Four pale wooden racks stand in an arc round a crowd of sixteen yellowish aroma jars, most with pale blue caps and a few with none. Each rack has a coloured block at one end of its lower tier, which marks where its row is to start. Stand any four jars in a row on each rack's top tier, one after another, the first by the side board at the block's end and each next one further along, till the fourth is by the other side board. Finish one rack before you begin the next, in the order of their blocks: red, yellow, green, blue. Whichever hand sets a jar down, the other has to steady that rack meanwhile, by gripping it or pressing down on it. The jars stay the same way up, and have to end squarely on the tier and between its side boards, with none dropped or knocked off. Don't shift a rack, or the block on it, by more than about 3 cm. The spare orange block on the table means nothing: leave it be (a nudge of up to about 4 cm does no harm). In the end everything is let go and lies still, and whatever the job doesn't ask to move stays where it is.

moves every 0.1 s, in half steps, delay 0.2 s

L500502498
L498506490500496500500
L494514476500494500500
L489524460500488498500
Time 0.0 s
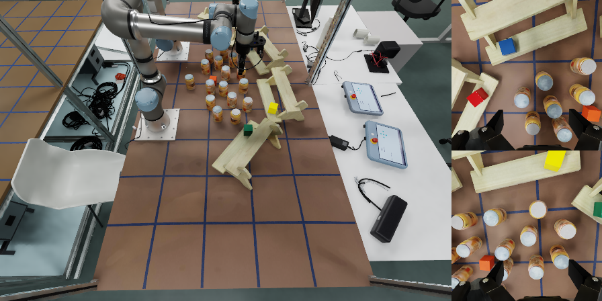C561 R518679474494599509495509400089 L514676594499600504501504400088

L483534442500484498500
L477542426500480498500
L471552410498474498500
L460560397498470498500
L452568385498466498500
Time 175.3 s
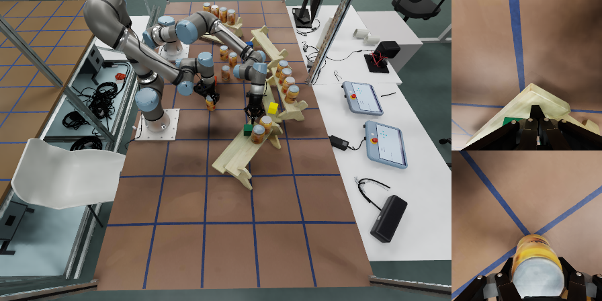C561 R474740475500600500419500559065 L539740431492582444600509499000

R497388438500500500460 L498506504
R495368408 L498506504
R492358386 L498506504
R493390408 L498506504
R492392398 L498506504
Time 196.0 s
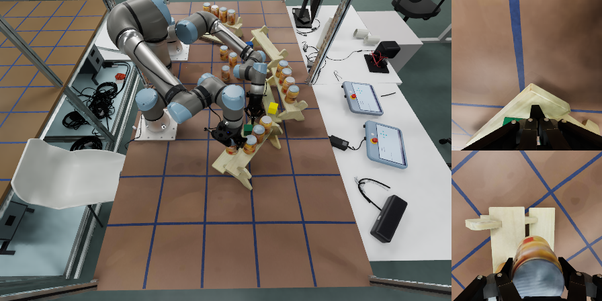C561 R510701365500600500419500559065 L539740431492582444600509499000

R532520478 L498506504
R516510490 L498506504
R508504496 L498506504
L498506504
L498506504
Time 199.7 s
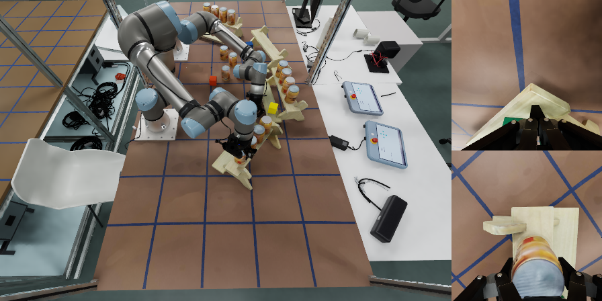C561 R517708360500600500419500559065 L539740431492582444600509499000

R500500500 L498506504
L498506504
R500498500 L498506504
R500496500 L498506504
L498506504
L498506504
L498506504
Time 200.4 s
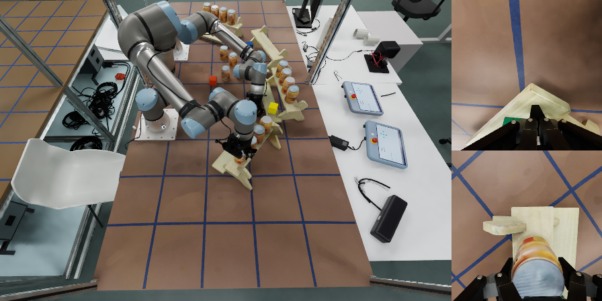C561 R517708360500600500419500559065 L539740431492582444600509499000

L498506504
R502496498498500498524 L498506504
R500496498500500498524 L498506502
R502480500500500500524 L498506504
R502466500500500500524 L498506504
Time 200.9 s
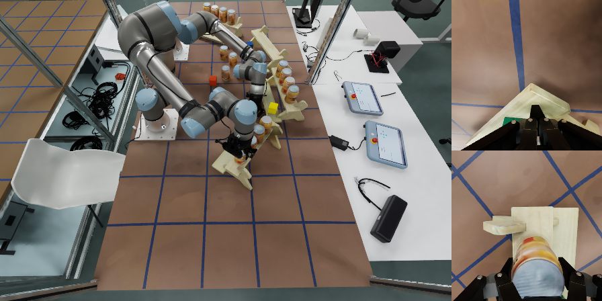C561 R517708360500600500419500559068 L539740431492582444600509499000

R512426506500500500518 L498506504
R524392512 L498506504
R544380519502498498500 L498506502
R560376527 L498506504
R550408523 L498506504
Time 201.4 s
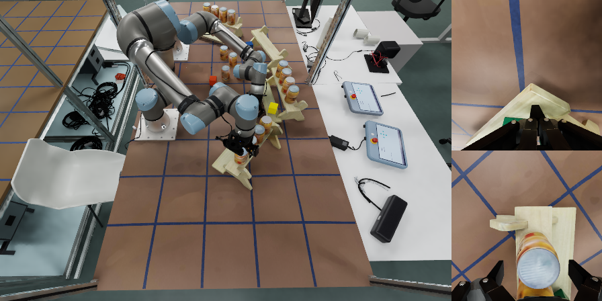C561 R519698360500600500419500559089 L539740431492582444600509499000

R538440519 L498506504
R522470512 L498506504
R512488508 L498506504
R506496504 L498506504
R502500504 L498506504
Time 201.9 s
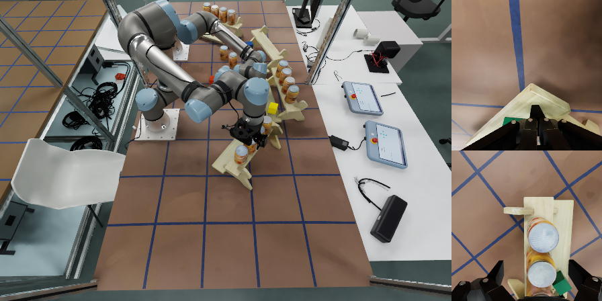C561 R525687362501600500419501558089 L539740431492582444600509499000

R502502502 L498506504
L498506504
L498506504
L498506504
L498506504
L498506504
L498480504
L498456504
L498456504
L500456500
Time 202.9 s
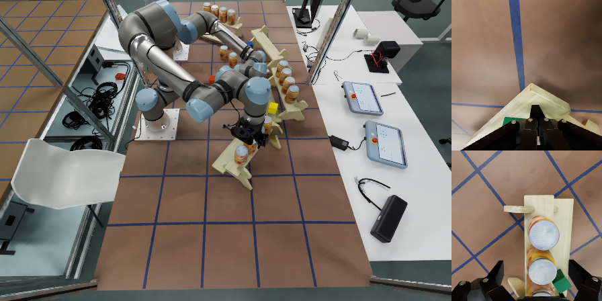C561 R526687363501600501419500558089 L539740431492583444600509500000

L502466498
L502478500
L500486500
L500488500
L500490500
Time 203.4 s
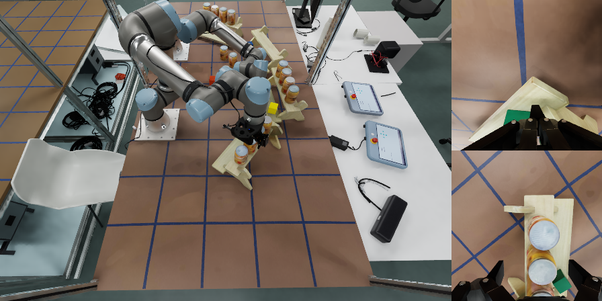C561 R526687363501600501419500558089 L539736431492583445600510500000

L500494500
hold
hold
hold
hold
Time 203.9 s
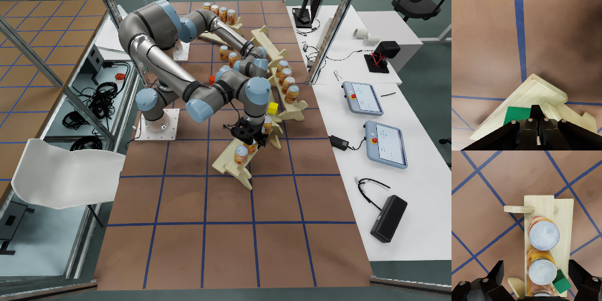C561 R526687363501600501419500558089 L539734431492583444600509500000

L500486502502500500540
L498470504502500500540
L490438526506496502540
L483408544510494502540
L473400566514490502540
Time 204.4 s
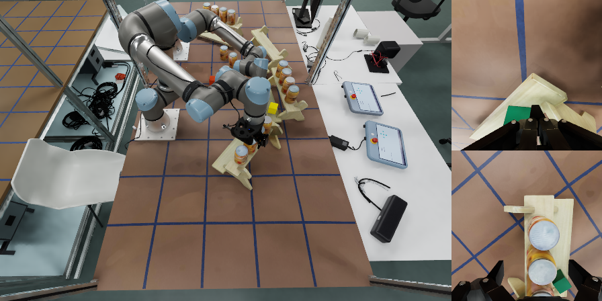C561 R526687363501600501419500558089 L539732432492583445600509500012

L467404583518488502540
L473428568514490502540
L481454550510492502540
L488476530506496500540
L494490516502498500525
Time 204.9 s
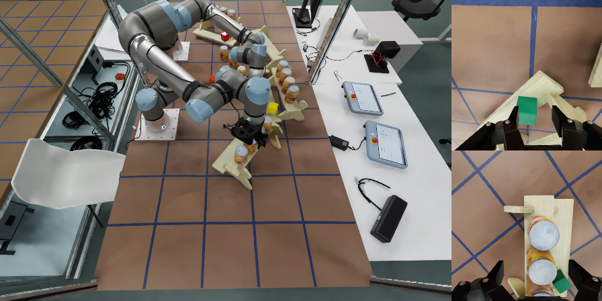C561 R526687363501600501419500558089 L535718441494587451599510505063

L498496508502498500512
L500500504500500500508
hold
hold
hold
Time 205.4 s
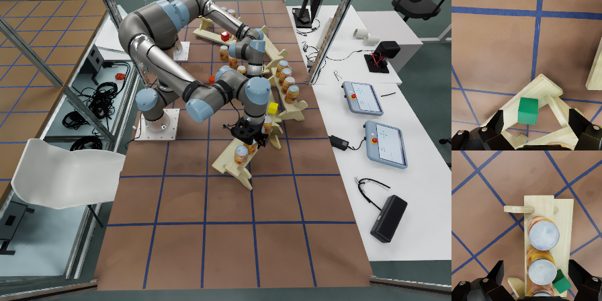C561 R526687363501600501419500558089 L534717443494587452599510507088

hold
L504502510502498500500
L515508548508494500500
L528516606516486500500
L541524675526478500500
L542534743534470499500
L533528708530476500500
L520534748534472501500
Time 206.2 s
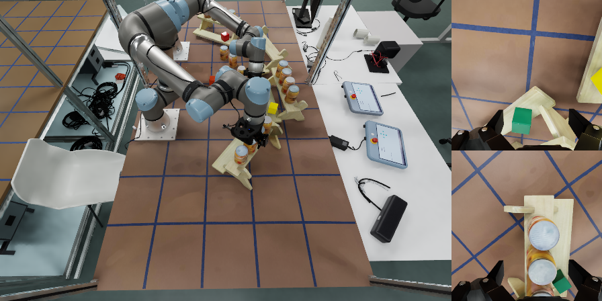C561 R526687363501600501419500558089 L538719457497591458599509513088

L502538782540470503500
L496530732532474504500
L476534766536472503500
L454536783540470503500
L457530727532476504500
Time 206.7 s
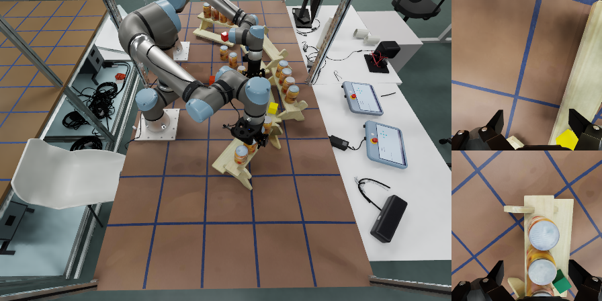C561 R526687363501600501419500558089 L540724495501597475596506529088

L442530737534476505500
L429530727532478506500
L425528711530480506500
L433522671524484506500
L452514617518488504500
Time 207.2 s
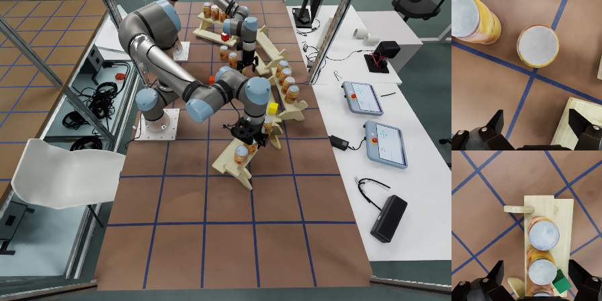C561 R526687363501600501419500558089 L532729531501600493591502542088

L469508570510492502500
L485504536506496500500
L492502518
L496502508
L498500504
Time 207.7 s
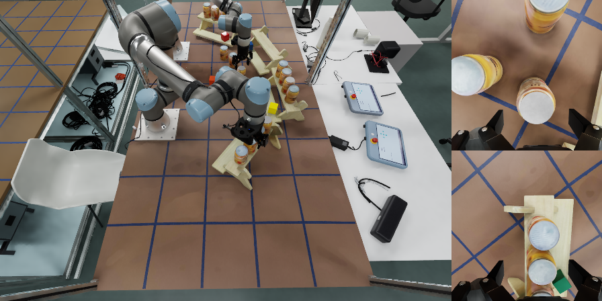C561 R526687363501600501419500558089 L526731546500600500589500546088

hold
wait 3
L502522500
L502562502
L502584502
L500578504
